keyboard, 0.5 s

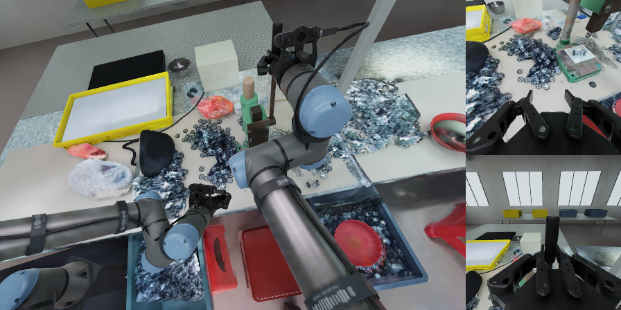R 79 329 497, -15 24 96, 99 0 16, 26. L -152 705 228, 11 74 66, 99 0 -16, 72. Camera 822, -10 87 48, 99 12 0

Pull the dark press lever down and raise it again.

R> a4 f7 w26 k7 l1 x26
